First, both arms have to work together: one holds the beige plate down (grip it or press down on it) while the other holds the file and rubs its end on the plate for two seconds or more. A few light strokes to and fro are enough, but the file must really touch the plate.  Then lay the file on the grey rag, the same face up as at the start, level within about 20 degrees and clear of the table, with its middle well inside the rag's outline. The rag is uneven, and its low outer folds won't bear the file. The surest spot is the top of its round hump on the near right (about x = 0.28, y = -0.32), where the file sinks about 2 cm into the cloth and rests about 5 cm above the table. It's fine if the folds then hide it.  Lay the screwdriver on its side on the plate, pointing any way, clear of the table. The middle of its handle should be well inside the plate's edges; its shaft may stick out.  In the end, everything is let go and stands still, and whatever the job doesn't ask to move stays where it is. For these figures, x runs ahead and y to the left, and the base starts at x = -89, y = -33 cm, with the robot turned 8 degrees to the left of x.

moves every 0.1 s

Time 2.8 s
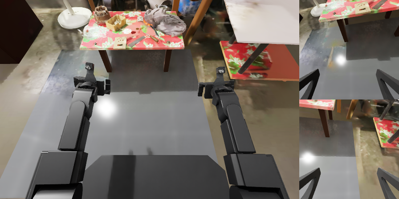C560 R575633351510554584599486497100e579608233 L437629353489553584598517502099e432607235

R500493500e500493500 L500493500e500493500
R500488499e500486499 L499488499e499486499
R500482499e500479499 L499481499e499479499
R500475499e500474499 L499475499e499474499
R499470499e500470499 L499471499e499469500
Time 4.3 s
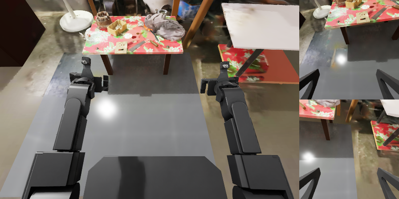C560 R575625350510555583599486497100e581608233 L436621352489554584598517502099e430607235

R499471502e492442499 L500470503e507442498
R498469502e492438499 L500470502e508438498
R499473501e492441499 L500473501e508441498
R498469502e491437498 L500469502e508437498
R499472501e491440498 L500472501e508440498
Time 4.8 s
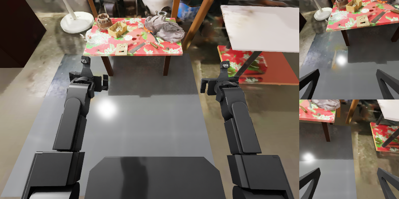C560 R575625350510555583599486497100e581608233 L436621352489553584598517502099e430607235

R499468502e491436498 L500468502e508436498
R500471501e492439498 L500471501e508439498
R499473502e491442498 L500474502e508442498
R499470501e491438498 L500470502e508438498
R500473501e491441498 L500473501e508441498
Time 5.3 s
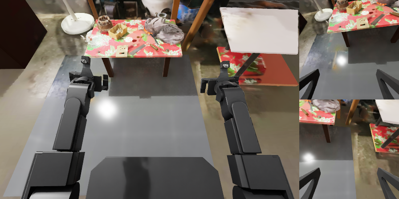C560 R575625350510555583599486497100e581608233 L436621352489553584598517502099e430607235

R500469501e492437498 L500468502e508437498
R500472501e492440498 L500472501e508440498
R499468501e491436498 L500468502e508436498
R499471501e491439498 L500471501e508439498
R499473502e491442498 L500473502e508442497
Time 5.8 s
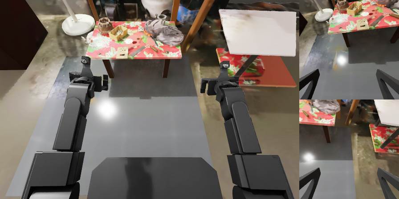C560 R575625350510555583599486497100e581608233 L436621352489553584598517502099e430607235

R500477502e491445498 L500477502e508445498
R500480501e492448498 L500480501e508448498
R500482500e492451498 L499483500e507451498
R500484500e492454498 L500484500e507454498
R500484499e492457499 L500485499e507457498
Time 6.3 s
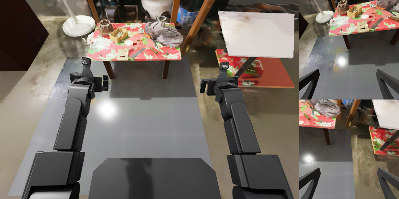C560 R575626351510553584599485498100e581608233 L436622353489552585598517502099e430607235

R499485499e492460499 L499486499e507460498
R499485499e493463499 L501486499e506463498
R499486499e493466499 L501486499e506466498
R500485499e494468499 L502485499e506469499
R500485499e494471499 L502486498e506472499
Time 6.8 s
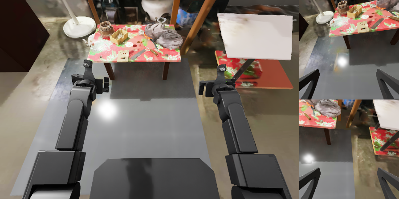C560 R575630351509553584599485498100e580608233 L436626353489551585598518502099e430607235

R501485498e495474499 L501486498e505474498
R501485498e496477499 L500487498e504477498
R500485499e497480500 L500487498e503480499
R500486499e498482500 L501487498e503483499
R500489499e497485499 L501490498e503486499
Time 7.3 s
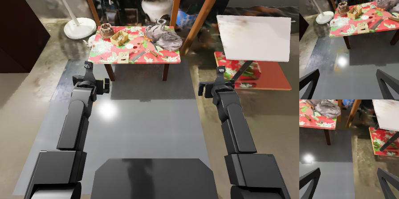C560 R575632351509553584599485498100e580608233 L436628353489552585598518502099e431607235

R500492499e498488499 L501493498e502489499
R500495499e498491499 L501496498e502492499
R500498499 L501499498
L501501498
L501502498
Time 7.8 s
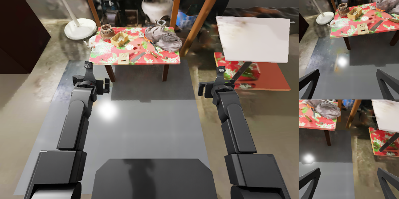C560 R575632351509553584599485498100e580608233 L436628353489552585598518502099e431607235

L501501499
L501502498
L501501499
L501502498
L501501499
L501501499
L501501499
L501501499
L501501499
L501501499 B504502501
B509504501
B514505501
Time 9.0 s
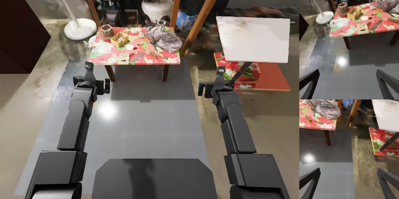C560 R575632351509554584599486498100e579608233 L436628353489552585598518502099e431607235

B517507500
B519507500
B519507500
B519507500
B519508500
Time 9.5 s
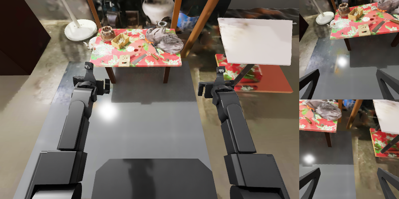C560 R575632351509554584599486498100e579608233 L436628353489552585598518502099e431607235

B519508500
B519508500
B519508500
B519507500
B519507500
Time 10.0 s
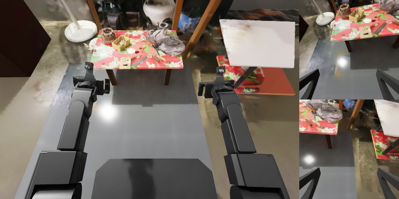C560 R575632351509554584599486498100e579608233 L436628353489552585598518502099e431607235

B519507500
B519508500
B519508500
B519508500
B519508500
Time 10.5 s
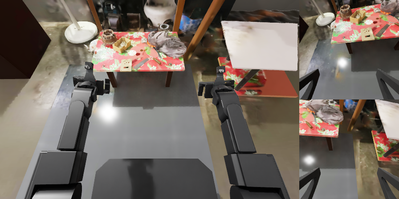C560 R575632351509554584599486498100e579608233 L436628353489552585598518502099e431607235

B519507500
B519507500
B519507500
B519507500
B519508500
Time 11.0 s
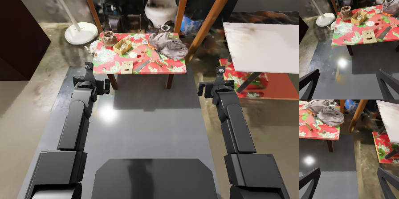C560 R575632351509554584599486498100e579608233 L436628353489552585598518502099e431607235

B519508500
B519508500
B519508500
B519507500
B519507500
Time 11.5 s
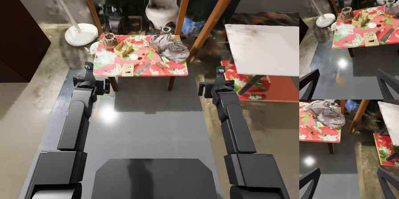C560 R575632351509554584599486498100e579608233 L436628353489552585598518502099e431607235

B519507500
B519508500
B519508500
B519508500
B519508500
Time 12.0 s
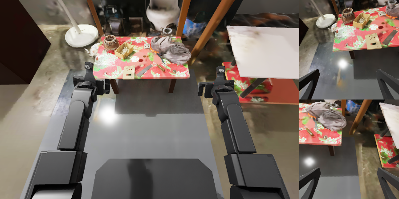C560 R575632351509554584599486498100e579608233 L436628353489552585598518502099e431607235

B519507500
B519507500
B519507500
B519508500
B519508500
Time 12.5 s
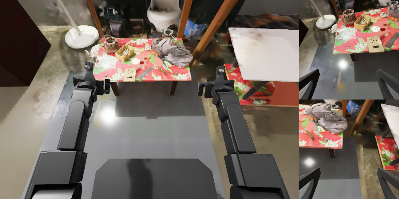C560 R575632351509554584599486498100e579608233 L436628353489552585598518502099e431607235

B520508500
B520508500
B520507500
B519507500
B519507501
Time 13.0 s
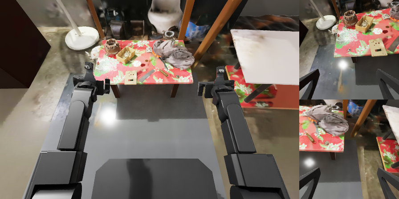C560 R575632351509554584599486498100e579608233 L436628353489552585598518502099e431607235

B519508500
B519508500
B519508500
B519508500
B519507500
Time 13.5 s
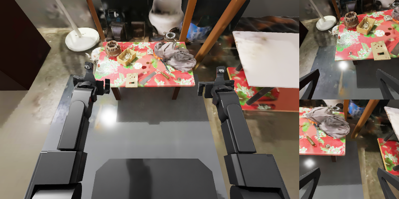C560 R575632351509554584599486498100e579608233 L436628353489552585598518502099e431607235

B519507500
B519507500
B519508500
B519508500
B519508500
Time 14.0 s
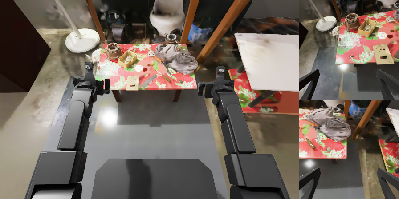C560 R575632351509554584599486498100e579608233 L436628353489552585598518502099e431607235

B519508500
B519507500
B519507500
B519507500
B519507500
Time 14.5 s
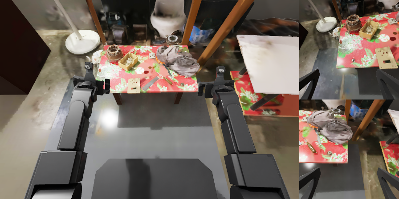C560 R575632351509554584599486498100e579608233 L436628353489552585598518502099e431607235

B519508500
B519508500
B519508500
B519508500
B519508500
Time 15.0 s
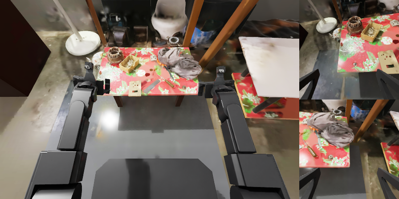C560 R575632351509554584599486498100e579608233 L436628353489552585598518502099e431607235

B519507500
B519507500
B519507500
B519507500
B519508500
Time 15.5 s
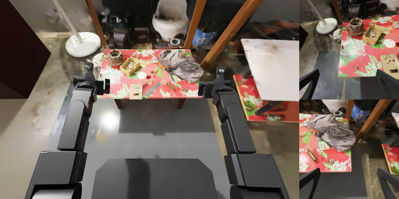C560 R575632351509554584599486498100e579608233 L436628353489552585598518502099e431607235

B519508500
B519508500
B519508500
B519507500
B519507500
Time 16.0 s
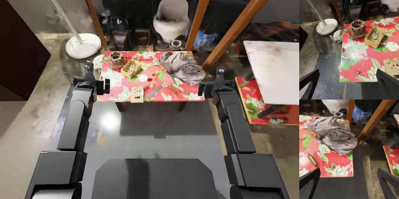C560 R575632351509554584599486498100e579608233 L436628353489552585598518502099e431607235

B519507500
B519508500
B519508500
B519508500
B519508500
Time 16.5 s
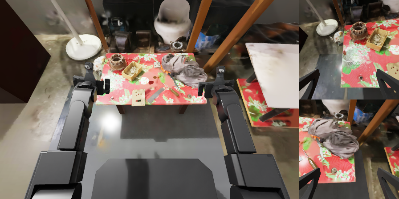C560 R575632351509554584599486498100e579608233 L436628353489552585598518502099e431607235

B519507500
B519507500
B519507500
B519508500
B519508500
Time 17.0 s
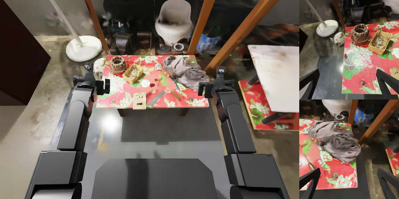C560 R575632351509554584599486498100e579608233 L436628353489552585598518502099e431607235

B519508500
B520508500
B520507500
B519507500
B519507500
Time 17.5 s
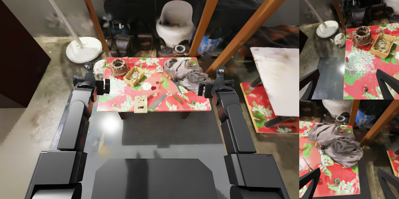C560 R575632351509554584599486498100e579608233 L436628353489552585598518502099e431607235

B519508500
B519508500
B519508500
B519508500
B519507500
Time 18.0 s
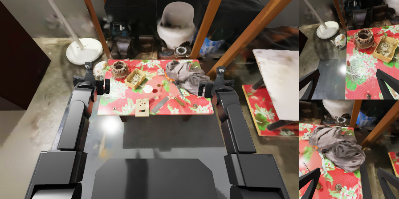C560 R575632351509554584599486498100e579608233 L436628353489552585598518502099e431607235

B519507500
B519507500
B519508500
B519508500
B519508500
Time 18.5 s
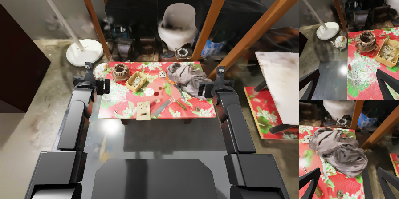C560 R575632351509554584599486498100e579608233 L436628353489552585598518502099e431607235

B519508500
B519507500
B519507500
B519507500
B519507500
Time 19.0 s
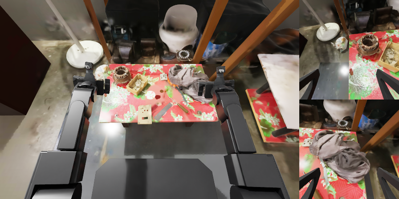C560 R575632351509554584599486498100e579608233 L436628353489552585598518502099e431607235

B519508500
B519508500
B519508500
B519508500
B519507500
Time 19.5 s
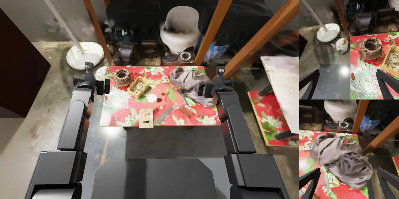C560 R575632351509554584599486498100e579608233 L436628353489552585598518502099e431607235

B519507500
B519507500
B519508500
B519508500
B515506500
